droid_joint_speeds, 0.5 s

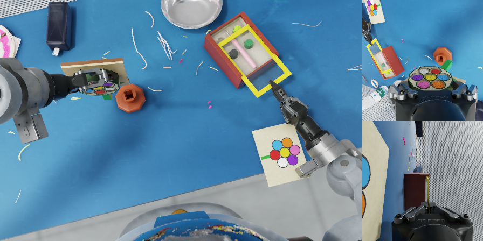R joints -94 43 12 87 -61 10 42, 410 -278 63, 89 46 -1, 0 1 100, 3. L joints 41 -23 3 -126 35 -34 59, 414 136 211, 33 -47 -82, 3 87 -48, 90. Camera 80 2 1021, 27 -4 -96, -13 -99 0

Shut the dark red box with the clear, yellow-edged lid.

[0.09, 0.04, -0.03, -0.01, -0.01, 0.00, -0.06, 1.00, 0.00, 0.00, 0.00, 0.00, 0.00, 0.00, 0.00, 0.51]
